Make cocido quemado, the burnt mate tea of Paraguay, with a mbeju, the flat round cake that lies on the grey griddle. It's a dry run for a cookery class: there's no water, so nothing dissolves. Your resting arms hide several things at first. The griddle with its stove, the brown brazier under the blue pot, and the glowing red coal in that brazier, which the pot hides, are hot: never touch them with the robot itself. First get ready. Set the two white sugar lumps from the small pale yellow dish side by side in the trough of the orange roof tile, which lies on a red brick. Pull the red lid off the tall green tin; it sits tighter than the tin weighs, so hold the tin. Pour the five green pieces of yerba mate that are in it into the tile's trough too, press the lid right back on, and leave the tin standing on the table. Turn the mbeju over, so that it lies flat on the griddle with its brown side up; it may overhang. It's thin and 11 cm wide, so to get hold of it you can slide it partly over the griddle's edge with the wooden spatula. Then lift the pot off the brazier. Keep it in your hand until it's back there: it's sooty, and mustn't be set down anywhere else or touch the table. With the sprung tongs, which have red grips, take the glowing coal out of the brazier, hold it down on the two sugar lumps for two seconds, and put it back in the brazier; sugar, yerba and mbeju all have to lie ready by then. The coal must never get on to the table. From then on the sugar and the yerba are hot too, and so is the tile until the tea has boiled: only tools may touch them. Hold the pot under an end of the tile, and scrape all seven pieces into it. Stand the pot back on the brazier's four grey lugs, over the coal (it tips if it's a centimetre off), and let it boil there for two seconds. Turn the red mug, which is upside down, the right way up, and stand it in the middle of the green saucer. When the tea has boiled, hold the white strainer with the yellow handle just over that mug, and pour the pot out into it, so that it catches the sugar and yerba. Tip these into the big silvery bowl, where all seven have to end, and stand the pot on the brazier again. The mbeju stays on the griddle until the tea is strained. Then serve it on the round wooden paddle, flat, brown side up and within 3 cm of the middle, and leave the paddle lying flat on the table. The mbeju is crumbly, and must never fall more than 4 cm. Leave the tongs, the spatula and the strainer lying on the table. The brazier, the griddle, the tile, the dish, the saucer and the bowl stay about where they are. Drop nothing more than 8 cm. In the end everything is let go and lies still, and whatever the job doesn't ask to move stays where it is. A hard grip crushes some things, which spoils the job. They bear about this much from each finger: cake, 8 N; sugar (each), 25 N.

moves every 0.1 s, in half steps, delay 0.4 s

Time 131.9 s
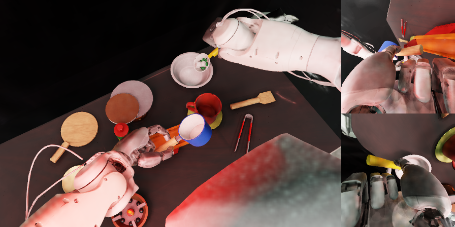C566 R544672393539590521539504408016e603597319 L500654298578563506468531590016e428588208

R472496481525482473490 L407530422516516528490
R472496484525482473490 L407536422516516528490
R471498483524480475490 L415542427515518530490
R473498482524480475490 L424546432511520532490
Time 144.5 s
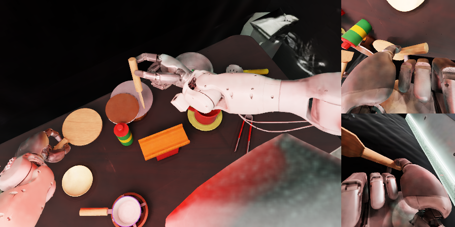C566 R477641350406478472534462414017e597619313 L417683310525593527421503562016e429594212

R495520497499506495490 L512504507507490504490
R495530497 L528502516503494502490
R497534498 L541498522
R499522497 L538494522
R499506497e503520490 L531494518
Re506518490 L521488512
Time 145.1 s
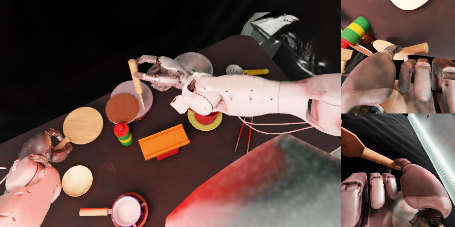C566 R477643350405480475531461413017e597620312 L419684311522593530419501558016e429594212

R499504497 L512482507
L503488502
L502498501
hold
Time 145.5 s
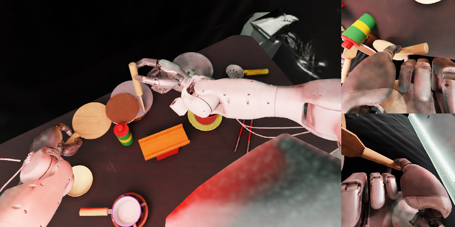C566 R477647350405480475531461413017e596622311 L425683315522593530419501558016e430594215

hold
hold
hold
R486500496
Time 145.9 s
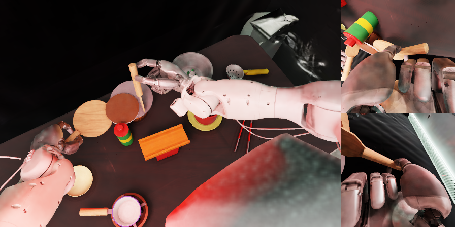C566 R476647350405480475531461413017e596623311 L426681315522593530419501558016e430593215

R473500491
R466498487
R467500490
R467500490
R465498489e474516489
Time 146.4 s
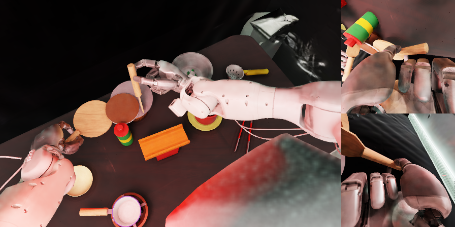C566 R475647350405480475531461413017e594624310 L427681315523593530419501558016e430593215

R465498489e473518486
R468502488
R467500490
R465500489
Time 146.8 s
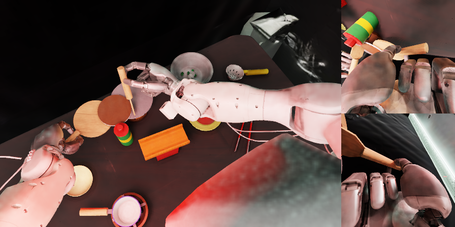C566 R468647347405480475531461413017e589625310 L427681315523593530419501558016e430593215

R466498487
R466498487
R467500490
R465500489
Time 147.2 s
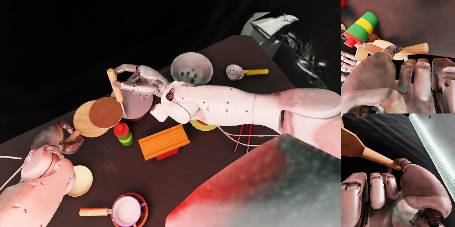C566 R461647345405480475531461413017e583627308 L427681315523593530419501558016e430593215

R471490490
R477484491
R494466499
R508452502
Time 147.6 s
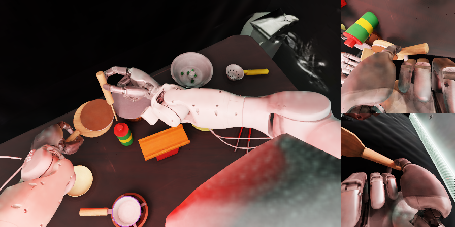C566 R453647343405480475531461413017e576627306 L427681315522593530419501558016e430593215

R509470508e519496507
R502492504
hold
hold
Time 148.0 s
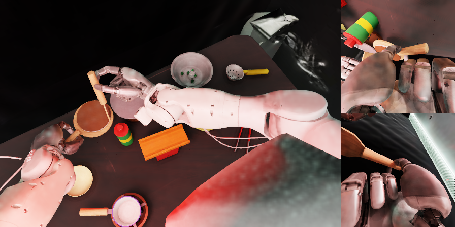C566 R450642341405480475531461413017e574626307 L427681315522593530419501558016e430593215

hold
hold
R526498511501502487490 L484500491
R551498521505502473490 L470500484
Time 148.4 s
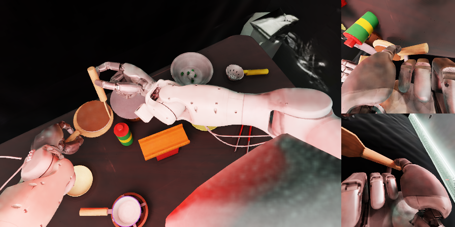C566 R451639342405480475531461413017e578625308 L427681315522593530419501558016e430593215

R585500536509504461490 L462518485500488500490
R607502540510502452490 L465536489500480500490
R623510543511500451490 L466550487500478500490
R628518538512498452490 L463556488500476500490
R630528535513498454490 L471552490500480500490
R629530530511498458490 L482544492500486500490
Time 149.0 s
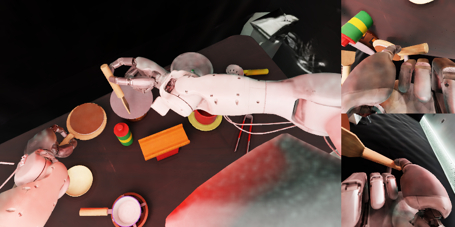C566 R464640346403504475521458412017e591617313 L420683313521593532416501554016e429594214

R627538524513496459490 L491532495500492500490
R624542522513494461490 L498524499e508506518
R623550517512494463490 L500520500e508504518
R622554514512492463490 L501518503
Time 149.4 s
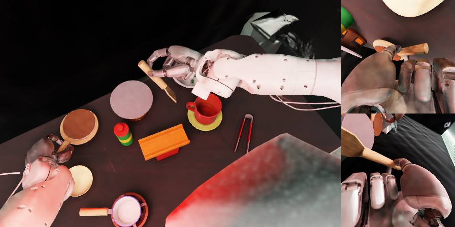C566 R490645353411539475508461408017e611603315 L414694311516592535408500540016e431601216

R619558510514492464490 L500512500500500500532
R617562506516492465490 L500504500500500500532
R615568503517490464490 L500500500500500500524
R611572500519490465490e532488477
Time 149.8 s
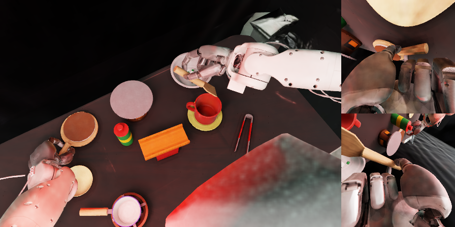C566 R516655356428565476503468405017e626596310 L413699310515592535408500538016e433603219

R605578495520488466490
R598580491522488467490
R584584484521488468490
R571582482523488469490
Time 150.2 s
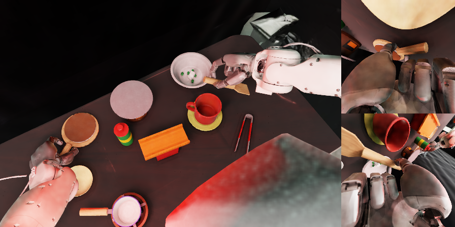C566 R541669357450585481503480402017e635594305 L413700310515592535408500538043e433604220

R547566488515492479490 Le502492508
R526550492507496488490 Le501490510
R509542496
R502540497
